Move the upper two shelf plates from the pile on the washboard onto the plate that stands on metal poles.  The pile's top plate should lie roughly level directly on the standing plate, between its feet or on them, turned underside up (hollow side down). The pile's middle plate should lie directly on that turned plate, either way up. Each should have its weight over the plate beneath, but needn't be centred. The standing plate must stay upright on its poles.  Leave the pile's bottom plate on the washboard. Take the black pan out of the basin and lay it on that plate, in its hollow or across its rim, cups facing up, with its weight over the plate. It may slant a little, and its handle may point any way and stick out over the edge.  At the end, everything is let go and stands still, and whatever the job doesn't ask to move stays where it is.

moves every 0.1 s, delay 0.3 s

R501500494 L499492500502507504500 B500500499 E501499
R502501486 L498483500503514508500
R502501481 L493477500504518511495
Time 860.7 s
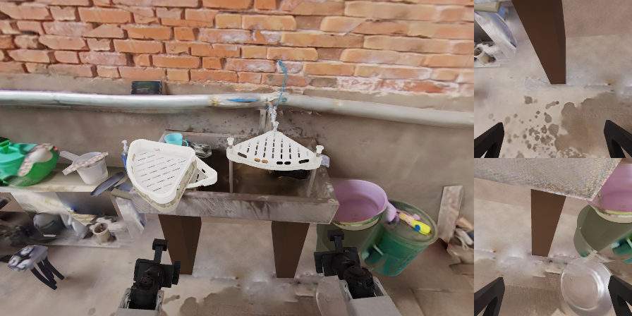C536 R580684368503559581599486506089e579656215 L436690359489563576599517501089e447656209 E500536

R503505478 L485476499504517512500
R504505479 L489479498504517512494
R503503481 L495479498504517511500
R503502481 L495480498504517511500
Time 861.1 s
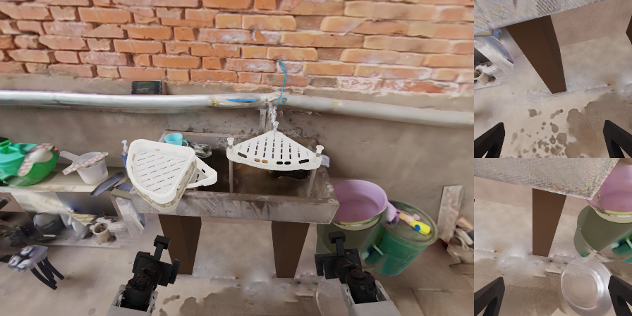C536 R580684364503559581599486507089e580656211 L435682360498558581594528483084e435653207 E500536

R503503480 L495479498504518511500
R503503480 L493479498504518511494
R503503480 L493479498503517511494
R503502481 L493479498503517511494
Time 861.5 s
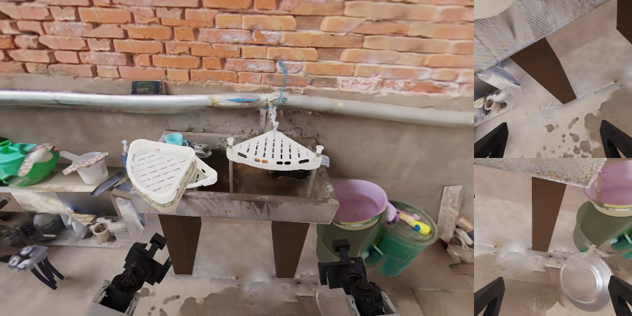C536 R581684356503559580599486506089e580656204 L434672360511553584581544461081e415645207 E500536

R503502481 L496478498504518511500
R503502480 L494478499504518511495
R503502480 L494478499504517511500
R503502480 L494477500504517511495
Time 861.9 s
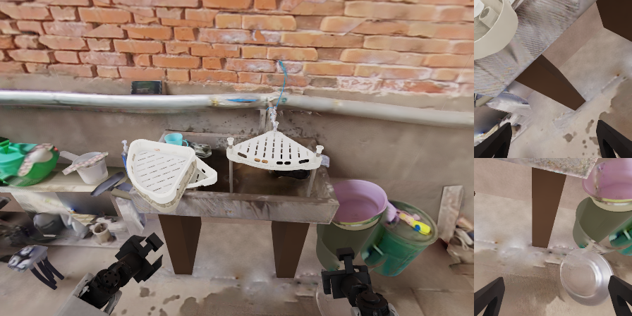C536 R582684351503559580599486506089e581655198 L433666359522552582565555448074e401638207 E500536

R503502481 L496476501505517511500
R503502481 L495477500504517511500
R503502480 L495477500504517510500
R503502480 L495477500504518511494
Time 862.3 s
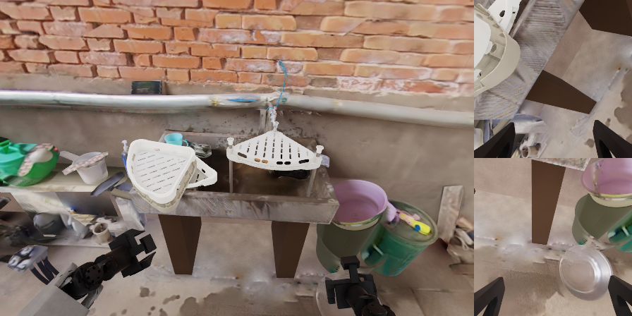C536 R583684343503559580599486506089e581653191 L431657358535552578539567437068e388627210 E500536

R502502480 L494477501504517511494
R502502481 L494477501504517511494
R503502481 L494477501504517510500
R503502480 L494478500504517511495
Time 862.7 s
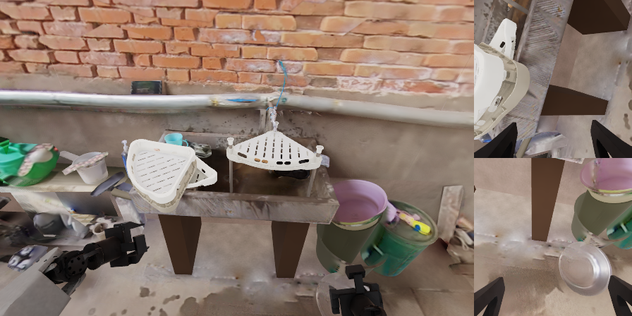C536 R584684338504559580599486506089e582652185 L431649358545553571516574435062e380618213 E500536

R503502480 L493477501505517511500
R502502480 L493477501505517511495
R502502480 L493477501504516510500
R502501480 L494477501504516510500
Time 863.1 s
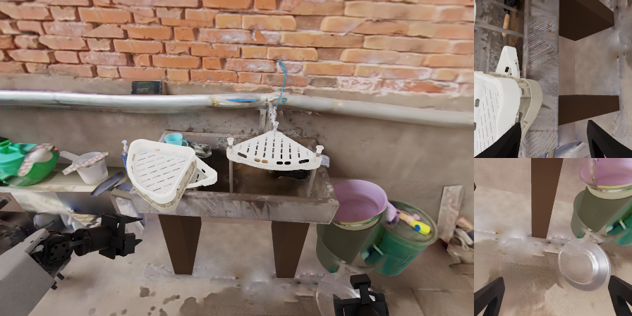C536 R585684331504559581599486506089e582650178 L429640357555557561486578440056e373609219 E500536

R502501481 L494476501504516510500
R502501481 L494476501504516511494
R502502481 L493475502505517511494
R502502481 L494476502505516509494
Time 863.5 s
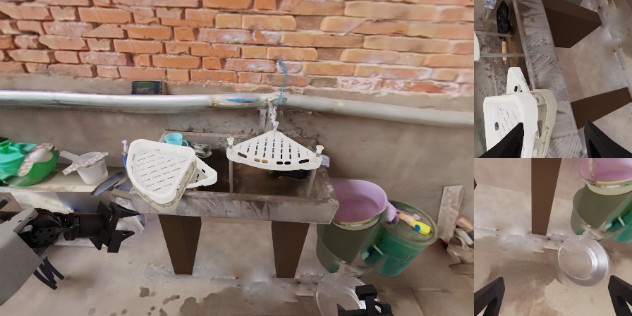C536 R585684325504559580599486506089e583647172 L428633357560561552465578448054e370603223 E500536

R502502483 L494480503504512508500
R501501486 L496485502503509507500
R501501492 L498491501501506504500
R500501493 L498493500501505503500e495487505
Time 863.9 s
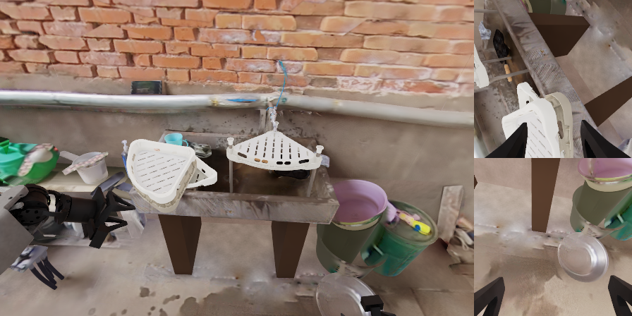C536 R586685319504559580599486506089e583645167 L426625357562567542445575462046e368598228 E500536

R501500493 L497493500501505503500e494485505
R501500492 L496490500502506504500
R501501491 L495486503503505504500
R501501492 L496489501502505504500
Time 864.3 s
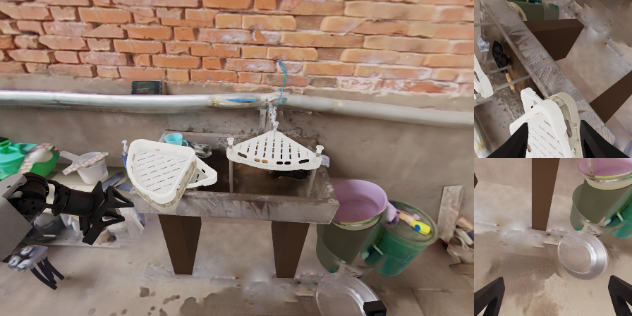C536 R587685316504559580599486506089e583643164 L426623356562570537438572469046e367595231 E500536

R501501493 L497493500501505503500e496487505
R501501495 L498496500500502502500e496489503
R501500497 L497496501
R501500498 L497495502
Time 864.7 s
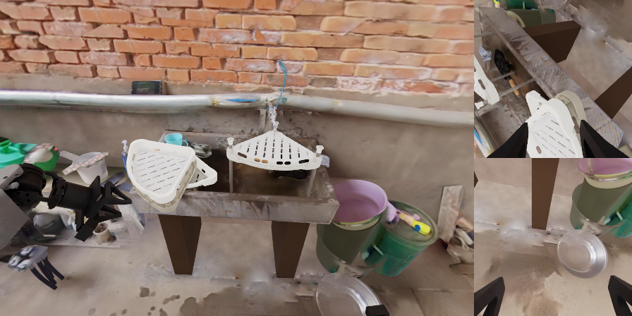C536 R587685314504559580599486506089e583642162 L426620356561571534433570475046e366593233 E500536

hold
hold
hold
hold
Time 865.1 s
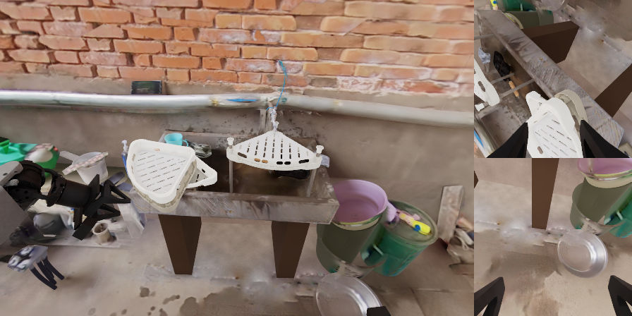C536 R587685314503559580599486506089e583642162 L425619357561572535432569475046e365591233 E500536

hold
B503504499
B507508499
B510511498
B512514498
B514515498
B514515498
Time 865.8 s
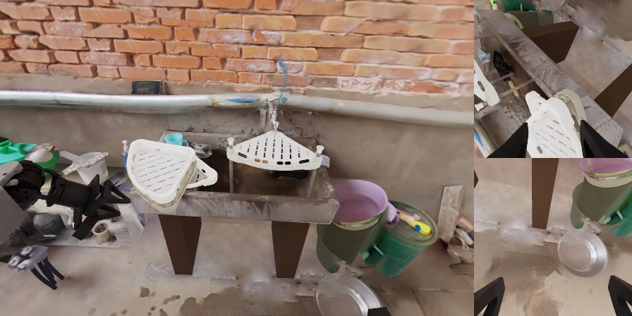C536 R587685314503559580599486506089e582642162 L424619357561572535432569475046e365591234 E500536

B514515498
B514515498
B514515498
B514516498
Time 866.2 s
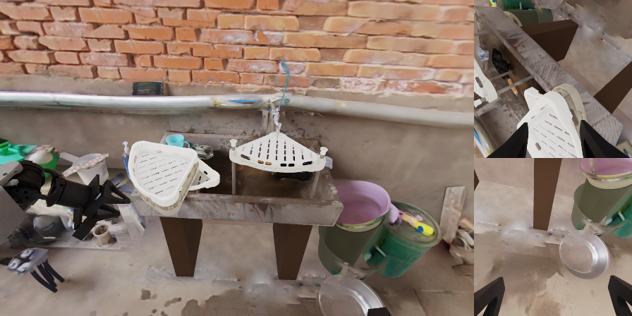C536 R590686315504559580599486505089e584643163 L428620360561572534432569476046e367592237 E500536

B514516498
B514516498
B514516498
B514515498
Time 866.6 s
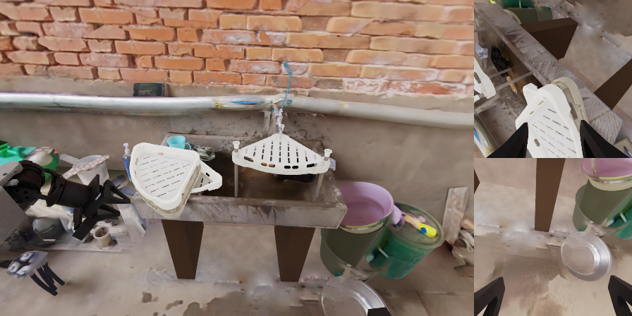C535 R590688317504559580599486505089e585645165 L428622361561572534432569476046e368594238 E500536

B514515498
B514515497
B514515497
B514515498
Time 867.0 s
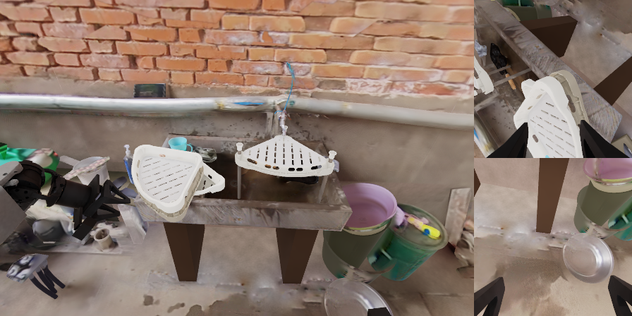C537 R588689315503559580599486506089e584646163 L426623358561572534432569475046e366595235 E500536

B514515498
B514516498
B514516498
B514516498
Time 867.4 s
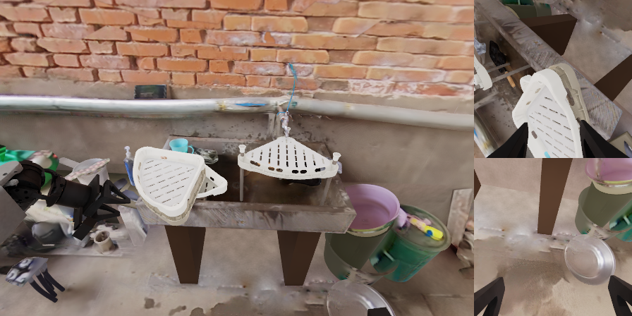C536 R587686312504559580599486505089e581643160 L425620357561572534432569476046e364591234 E500536

B514516498
B514515498
B514515497
B514515497
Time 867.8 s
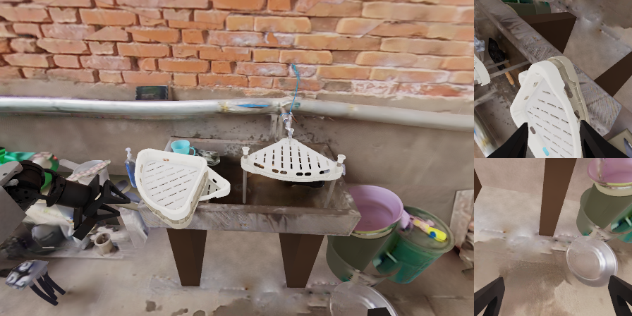C535 R585685312504559580599486506089e580642160 L422619356561572534432569475046e362591232 E500536

B514515498
B514515498
B514515498
B514515498
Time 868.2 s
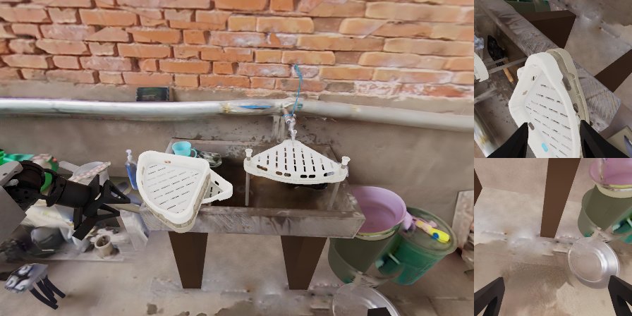C536 R589686314504559580599486506089e584643162 L426620358561572534432569475046e366591234 E500536

B514516498
B514516498
B514516498
B514516497
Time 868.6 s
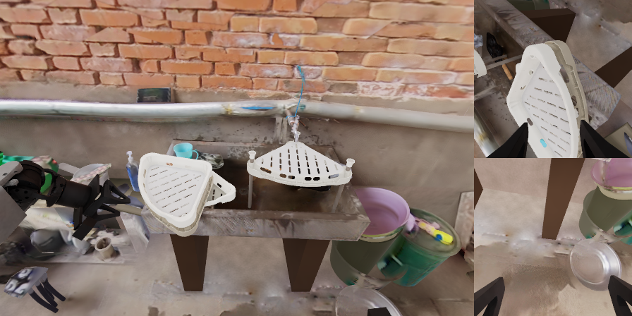C535 R586684313506559580599486503089e577641161 L424618361562572533432569477046e361589239 E500536

B514515497
B514515498
B514515498
B514515498
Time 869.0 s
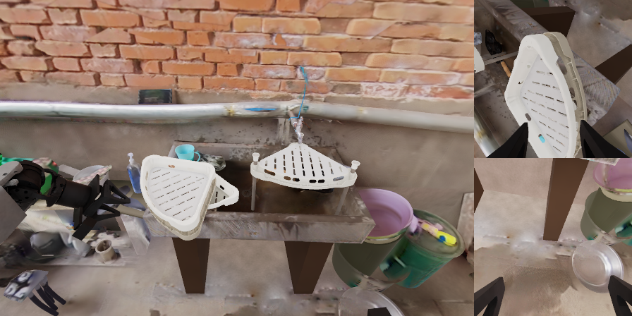C536 R586686313504559580599486506089e581643161 L424620358561572534432569475046e364592234 E500536

B514515498
B514516498
B514516498
B514516497
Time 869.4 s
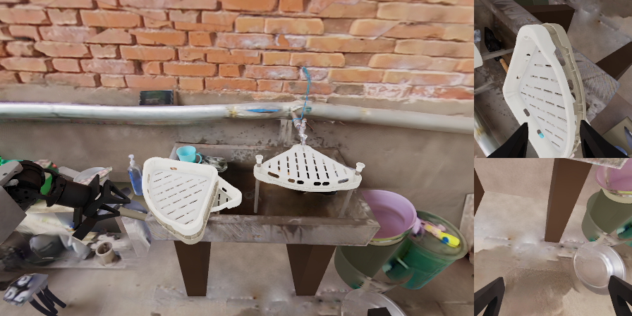C536 R589688312504559580599486505089e583645161 L427622358561572534432569476046e366594235 E500536

B514516497
B514515498
B514515498
B514515498
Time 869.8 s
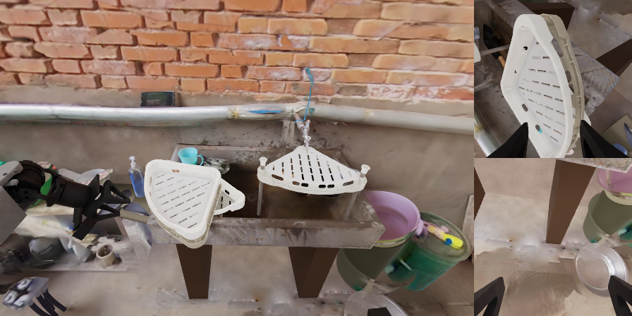C536 R587686315504559580599486506089e583643163 L425620358561572534432569475046e365591235 E500536

B514515498
B514515498
B514516498
B513516498
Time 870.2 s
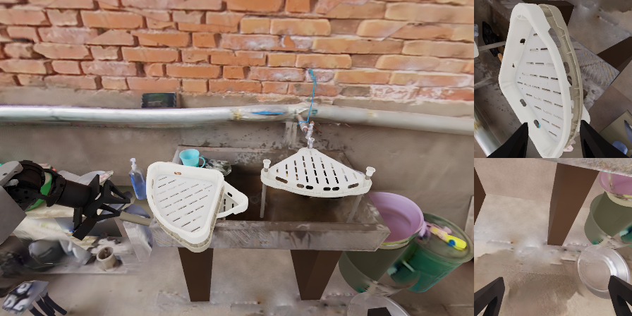C535 R588686317504559580599486506089e583643165 L425620361561572534432569475046e365592237 E500536

B513516497
B514516498
B514515498
B514515498
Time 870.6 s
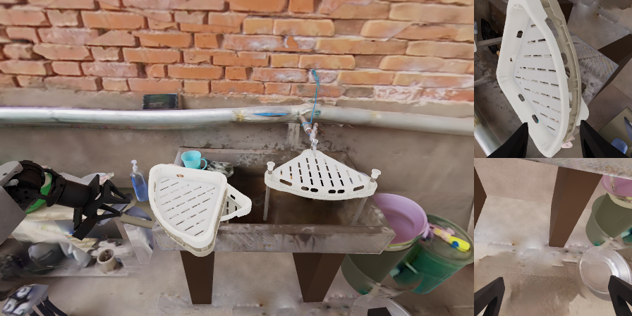C536 R585686313504559580599486505089e579643162 L423620359561572534432569476046e362592236 E500536

B514515497
B514515497
B514515498
B514516498
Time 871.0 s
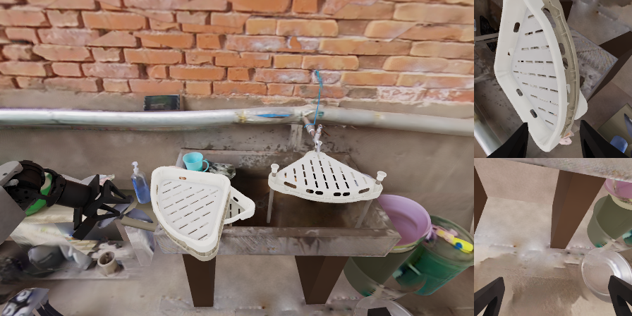C536 R588685313504559580599486505089e582643162 L425620358561572534432569476046e365591235 E500536

B514516498
B514516498
B514516498
B514515498
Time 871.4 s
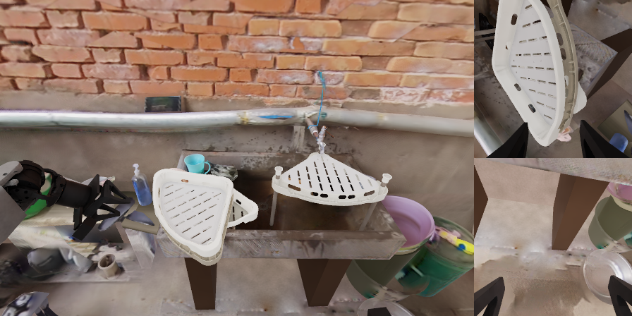C536 R586685315503559580599486507089e583642163 L424619357560572535432569475046e365591233 E500536

B514515498
B514515497
B514515497
B514515498
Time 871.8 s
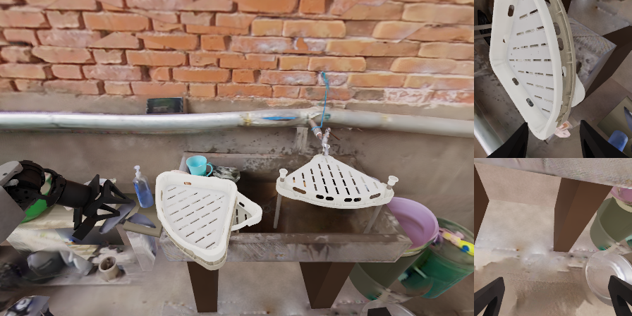C536 R586688312504559580599486505089e580645160 L424622357561572534432569476046e363594234 E500536

B514516498
B514516498
B510512498
B507508499
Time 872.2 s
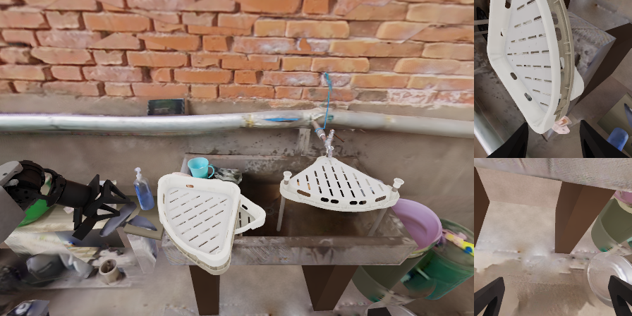C536 R586685315504559580599486506089e581643163 L424620360561572534432569476046e364591236 E500536

B504504500
hold
hold
hold
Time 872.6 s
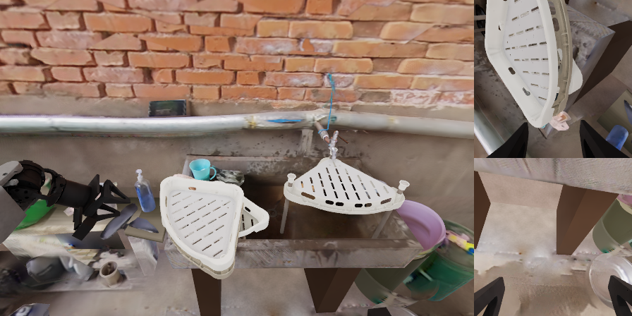C536 R588687313504559580599486505089e583644161 L426621357561572534432569476046e366593234 E500536

L509511506501501500500
L518521512
L523524513
L528526511500502498500e514518516
L524525514501502499500e513514516
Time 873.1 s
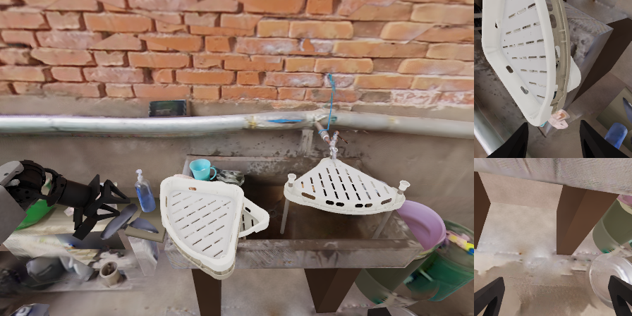C536 R588687313504559580599486506089e583644161 L428625360560572535431568476046e368596236 E500536

L518518515
L519516517502501499500
L523520514
L523521511e510507514
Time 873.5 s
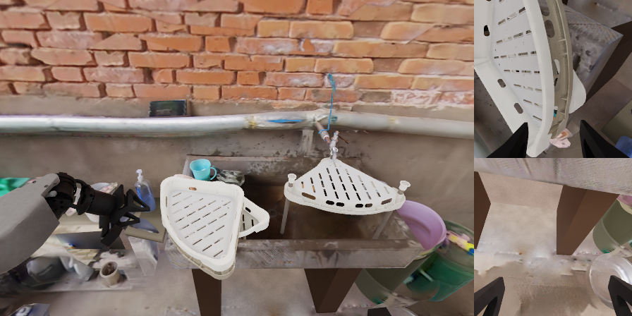C536 R588687313504559580599486505089e583644161 L435635364560573533430568477046e373602241 E500536

L519518507e505500511
L510509509
L504501512
L508505507
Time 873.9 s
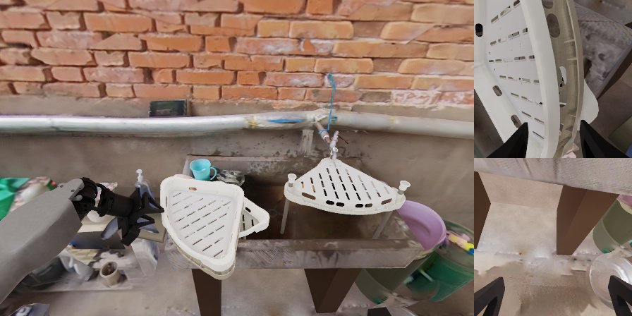C536 R588687313504559580599486505089e583644161 L445644367562572532431569479046e378607246 E500536

L511509503e500495506
L510509502e497492506
L504503504
L498496509
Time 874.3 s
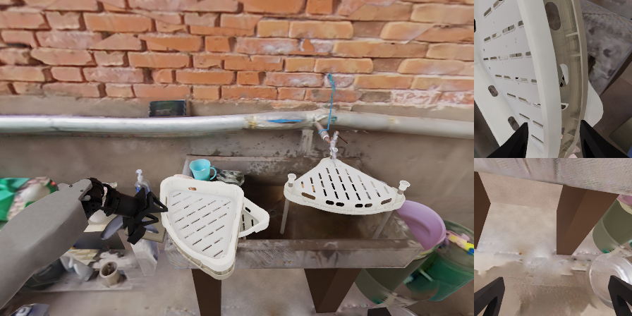C536 R588687313504559580599486505089e583644161 L448647369563571532431570479046e379607249 E500536

L502501506
L504504502e498494504
L505504500500500499460e497493503
L501499501501500500460
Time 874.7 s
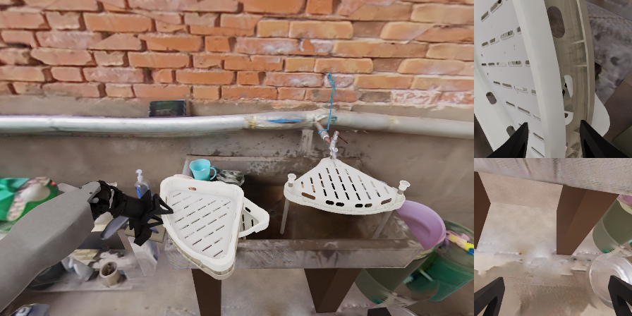C536 R588687313504559580599486505089e583644161 L447647372561571534431569479046e378605250 E500536

L497495503501500500469
L498498502500500500482
L501498501500500500482
L501498501501500499482
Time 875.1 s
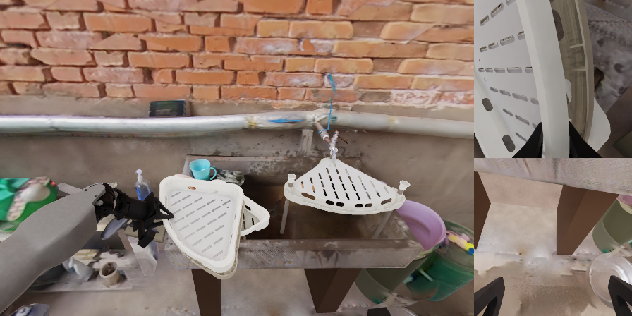C536 R588687313504559580599486505089e583644161 L449649371561572533431569479019e378604251 E500536

hold
hold
hold
hold
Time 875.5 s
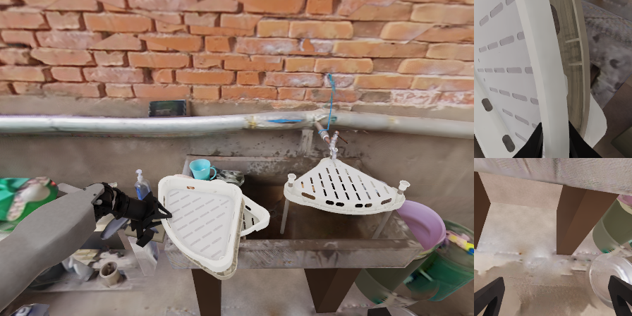C536 R588687313504559580599486505089e583644161 L448648372562571534431569480019e378604251 E500536

L500493499
L500485500
L504474496496500498490
L509464494493500495490
L514458493490501491490e493478511
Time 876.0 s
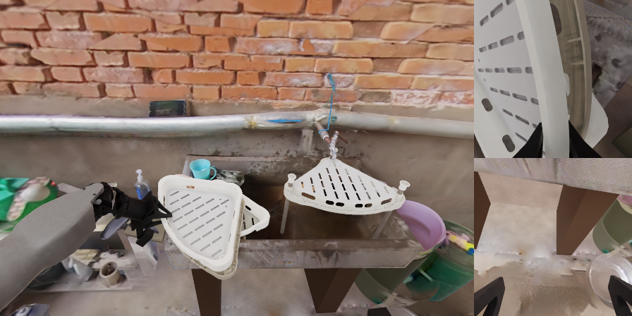C536 R588687313504559580599486505089e583644161 L448647371562571533431569479019e378603252 E500536

L514459492487501489490e495478513
L511461491484500489490
L513458493485500489490
L514462494485500489490
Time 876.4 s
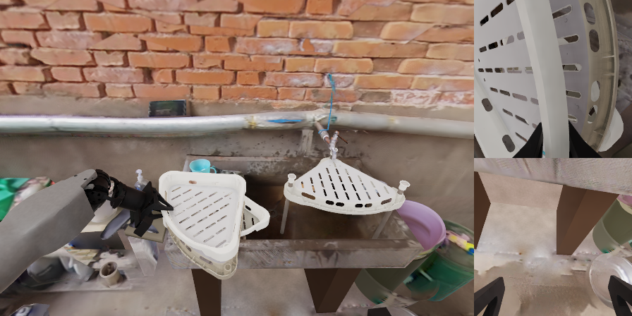C536 R588687313504559580599486505089e583644161 L454633366571568519440572465019e376597254 E500536

L517466492485500489490
L520468491484500489490
L523470489484501489490
L527471489484501488490
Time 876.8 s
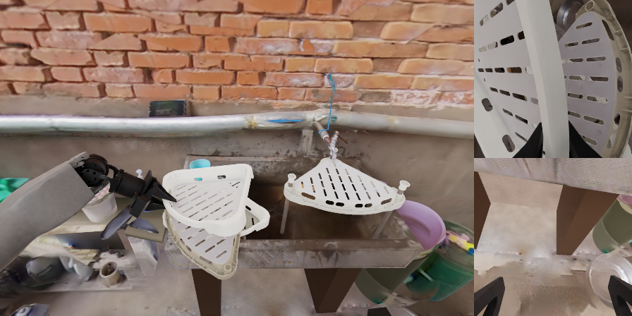C536 R588687313504559580599486505089e583644161 L459620362581558505452571448019e376593258 E500536

L528473490484501488490
L530477489484501488490e511511509
L532479489484501488490e512514508
L535483488484501487490
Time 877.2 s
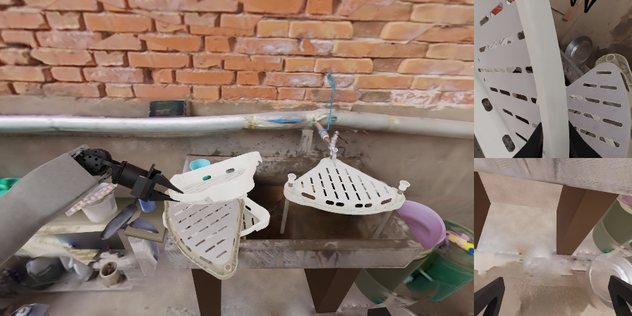C536 R588687313504559580599486505089e583644161 L467610358589546494462564433019e377593261 E500536

L535489485483502488490
L537493485483502489490
L538493487483502489490
L539491488483501488490
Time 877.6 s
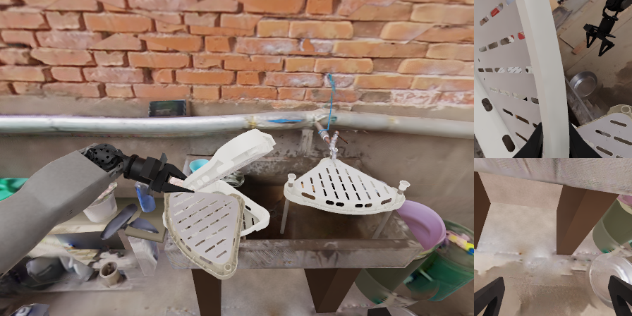C536 R588687313504559580599486505089e583644161 L479601355595527486473554420019e381597265 E500536

L540493489483501488490
L526498491490501492490
L527500491490502493490
L532496491487501491490
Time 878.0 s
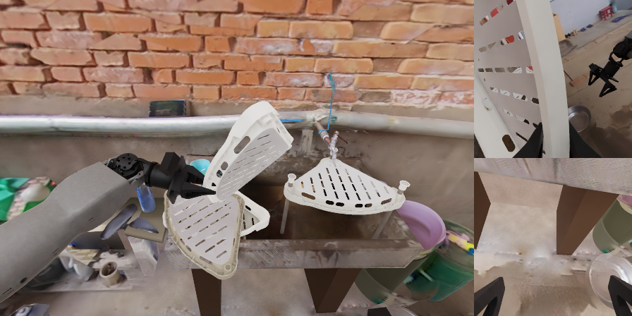C536 R588687313504559580599486505089e583644161 L493597351598507482480538409019e386602267 E500536

L524497494490501492490e516519501
L530498491490502491490e520523502
L534499491486502490490
L526502493489501493490
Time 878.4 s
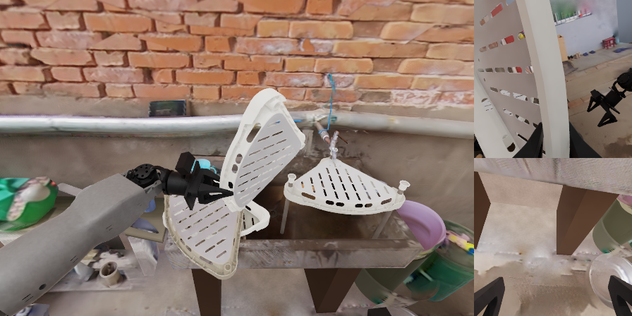C536 R588687313504559580599486505089e583644161 L502596350598494482484526405019e391608268 E500536

L529501491490502492490
L533499493487501490490
L524499496490501492490
L530500491490503492490
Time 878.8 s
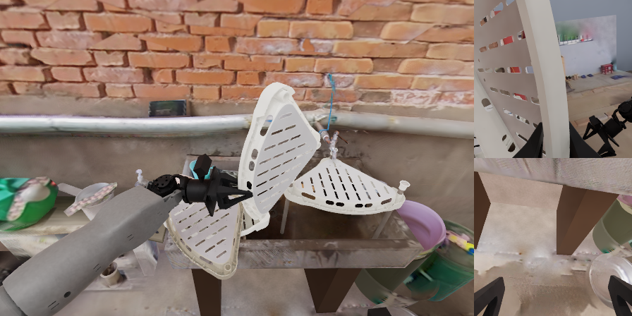C536 R588687313504559580599486505089e583644161 L512597348597481482485512402019e398615269 E500536

L533500493487502490490
L524500497490501492490e523521496
L529503493490502492490e528525495
L532502494486501490490
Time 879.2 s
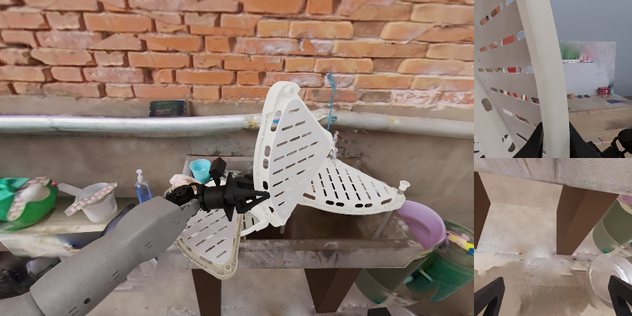C536 R588687313504559580599486505089e583644161 L524595348593465488486496401019e407622269 E500536

L537504497483501488490
L540504493483503487490
L539505494483502487490
L537506496483501487490
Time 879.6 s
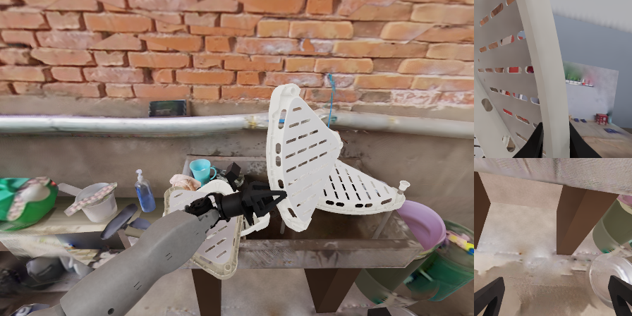C536 R588687313504559580599486505089e583644161 L533596349588454496485481403019e416630267 E500536

L534507497484501487490e545526485
L534507498484502487490e547525483
L532507498483502486490
L531508498483502486490
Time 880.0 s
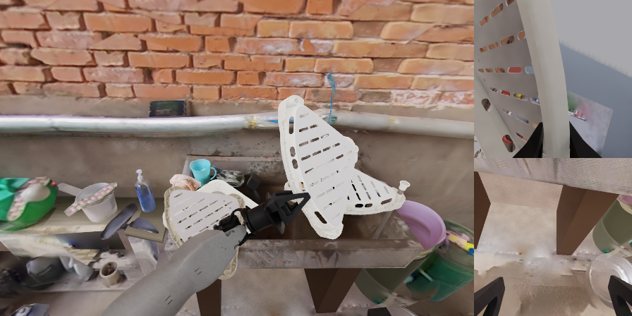C536 R588687313504559580599486505089e583644161 L548600350578438510479459411019e433640263 E500536

L528507500484501487490
L526508501484501487490
L524508502484501487490
L523507503484501487490
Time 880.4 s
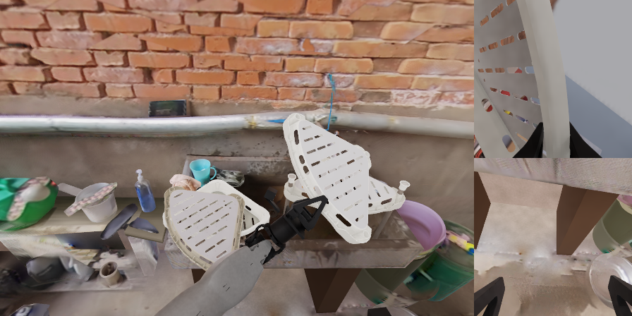C536 R588687313504559580599486505089e583644161 L558604351567430526470443424019e449647257 E500536

L516502499491501492490
L514501499492500492490e527506487
L511501502492500492490e526504488
L511502505490500491490
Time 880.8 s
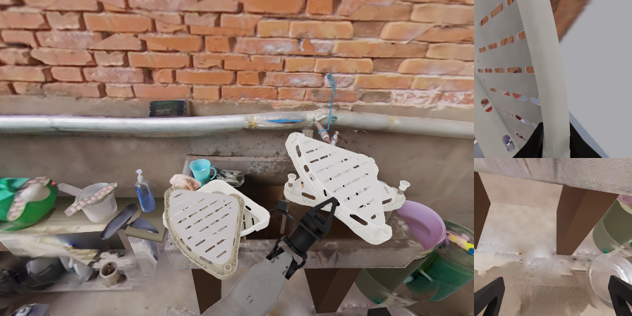C536 R588687313504559580599486505089e583644161 L565608354557428539462434435019e460650252 E500536

L512500496495502494490
L510498496498501496490
L507498500498500496490
L506498503497500496490
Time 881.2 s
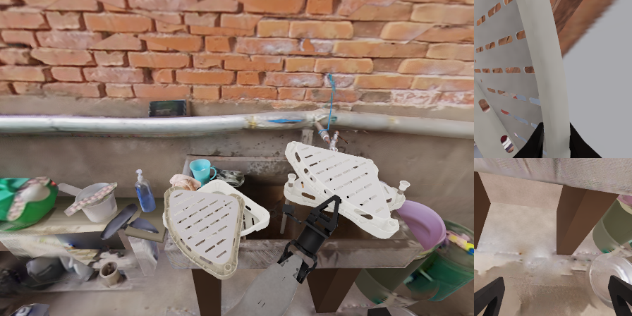C536 R588687313504559580599486505089e583644161 L568609356551428547456431443018e468651249 E500536

L507496501497501495490
L508496499497501495490
L508497500497500496490e505498504
L506496499499500497490e501498505
